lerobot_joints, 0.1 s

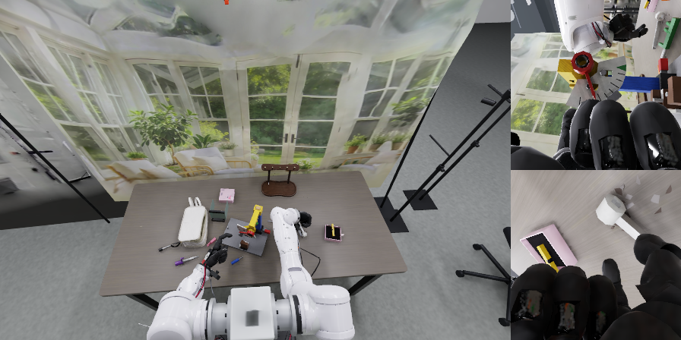R joints -66 -99 90 -68 -138 39 70, 489 -301 58, -6 -1 -100, -26 97 0, 31, tips -21 -129 207, -8 -164 200, -10 -118 108, 4 -116 106, 15 -113 97. L joints 121 -65 -82 -106 -23 -21 -20, 322 95 215, 6 -82 57, 90 -20 -38, 73, tips -47 115 200, -28 198 196, -8 128 111, 4 125 96, 20 119 86. Camera -103 -8 1268, 65 -3 -76, -5 -100 -1
{"right_j1.pos": -65.9, "right_j2.pos": -99.1, "right_j3.pos": 90.5, "right_j4.pos": -67.6, "right_j5.pos": -137.7, "right_j6.pos": 39.0, "right_j7.pos": 70.4, "right_grip.pos": 32, "right_thumb_x.pos": -20.6, "right_thumb_y.pos": -129.2, "right_thumb_z.pos": 207.1, "right_index_x.pos": -8.0, "right_index_y.pos": -163.9, "right_index_z.pos": 200.2, "right_middle_x.pos": -9.8, "right_middle_y.pos": -117.6, "right_middle_z.pos": 108.0, "right_ring_x.pos": 4.2, "right_ring_y.pos": -115.5, "right_ring_z.pos": 106.5, "right_little_x.pos": 15.2, "right_little_y.pos": -112.7, "right_little_z.pos": 96.6, "left_j1.pos": 121.1, "left_j2.pos": -64.9, "left_j3.pos": -82.0, "left_j4.pos": -105.8, "left_j5.pos": -23.1, "left_j6.pos": -20.7, "left_j7.pos": -20.1, "left_grip.pos": 79, "left_thumb_x.pos": -47.1, "left_thumb_y.pos": 115.1, "left_thumb_z.pos": 199.8, "left_index_x.pos": -27.9, "left_index_y.pos": 198.1, "left_index_z.pos": 196.2, "left_middle_x.pos": -7.9, "left_middle_y.pos": 128.4, "left_middle_z.pos": 111.2, "left_ring_x.pos": 4.3, "left_ring_y.pos": 124.9, "left_ring_z.pos": 96.3, "left_little_x.pos": 20.3, "left_little_y.pos": 118.7, "left_little_z.pos": 86.2}

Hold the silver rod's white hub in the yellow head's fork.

{"right_j1.pos": -66.1, "right_j2.pos": -99.0, "right_j3.pos": 90.5, "right_j4.pos": -66.1, "right_j5.pos": -136.9, "right_j6.pos": 39.8, "right_j7.pos": 68.9, "right_grip.pos": 32, "right_thumb_x.pos": -20.6, "right_thumb_y.pos": -129.0, "right_thumb_z.pos": 207.2, "right_index_x.pos": -8.0, "right_index_y.pos": -163.9, "right_index_z.pos": 200.2, "right_middle_x.pos": -9.7, "right_middle_y.pos": -117.6, "right_middle_z.pos": 108.1, "right_ring_x.pos": 4.2, "right_ring_y.pos": -115.5, "right_ring_z.pos": 106.5, "right_little_x.pos": 15.1, "right_little_y.pos": -112.8, "right_little_z.pos": 96.4, "left_j1.pos": 121.1, "left_j2.pos": -64.9, "left_j3.pos": -82.0, "left_j4.pos": -105.8, "left_j5.pos": -23.1, "left_j6.pos": -20.7, "left_j7.pos": -20.1, "left_grip.pos": 81, "left_thumb_x.pos": -46.5, "left_thumb_y.pos": 115.4, "left_thumb_z.pos": 199.9, "left_index_x.pos": -27.5, "left_index_y.pos": 197.7, "left_index_z.pos": 196.2, "left_middle_x.pos": -8.0, "left_middle_y.pos": 128.5, "left_middle_z.pos": 111.1, "left_ring_x.pos": 4.3, "left_ring_y.pos": 124.9, "left_ring_z.pos": 96.3, "left_little_x.pos": 20.3, "left_little_y.pos": 118.7, "left_little_z.pos": 86.2}
